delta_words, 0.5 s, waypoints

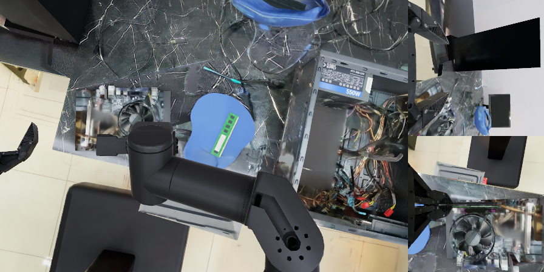R -58 900 28, 0 100 0, 2 0 100, 2. L -391 794 107, 34 25 91, 93 3 -36, 108. Camera 950, 7 100 6, 100 -7 0

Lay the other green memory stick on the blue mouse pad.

R up 19 near 1 tipaway 0 close 2
